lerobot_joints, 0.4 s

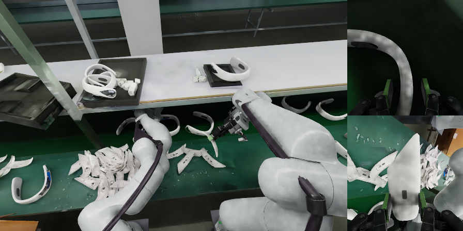R joints -2 -13 -13 -138 36 98 127, 381 -222 292, -18 69 -71, -35 63 70, 46. L joints -42 84 57 -63 -22 131 -76, 797 265 8, 23 61 -75, 91 -41 -5, 52. Camera -81 21 1073, 64 -4 -76, -10 -99 -3
{"right_j1.pos": -2.2, "right_j2.pos": -13.3, "right_j3.pos": -13.2, "right_j4.pos": -138.4, "right_j5.pos": 36.1, "right_j6.pos": 98.4, "right_j7.pos": 127.1, "right_grip.pos": 53, "left_j1.pos": -42.0, "left_j2.pos": 84.0, "left_j3.pos": 57.1, "left_j4.pos": -62.8, "left_j5.pos": -22.4, "left_j6.pos": 131.5, "left_j7.pos": -76.4, "left_grip.pos": 59}

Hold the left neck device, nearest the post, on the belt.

{"right_j1.pos": -2.2, "right_j2.pos": -13.3, "right_j3.pos": -13.2, "right_j4.pos": -138.4, "right_j5.pos": 36.1, "right_j6.pos": 98.4, "right_j7.pos": 127.1, "right_grip.pos": 7, "left_j1.pos": -42.3, "left_j2.pos": 84.1, "left_j3.pos": 57.4, "left_j4.pos": -63.0, "left_j5.pos": -22.6, "left_j6.pos": 131.5, "left_j7.pos": -76.5, "left_grip.pos": 55}
